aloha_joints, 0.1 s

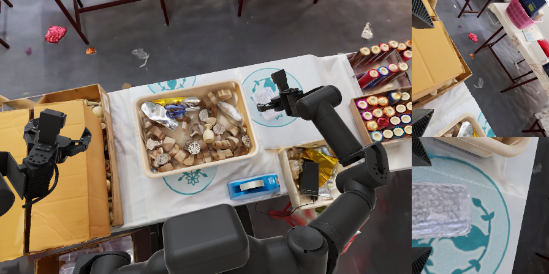R joints 133 -122 -134 -85 -71 62 -4, 553 -372 63, 44 13 -89, 29 -96 1, 108. L joints 38 94 73 -127 128 73 50, 443 347 406, 74 6 -67, -29 -87 -40, 107. Camera 142 -19 1119, 26 -4 -96, -16 -99 0
[0.668, 1.647, 1.277, -2.220, 2.235, 1.269, 0.871, 0.99, 2.325, -2.133, -2.340, -1.486, -1.245, 1.075, -0.073, 1.00]

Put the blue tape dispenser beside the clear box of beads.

[0.668, 1.647, 1.277, -2.220, 2.235, 1.269, 0.871, 1.00, 2.306, -2.048, -2.280, -1.566, -1.156, 0.991, 0.020, 1.00]
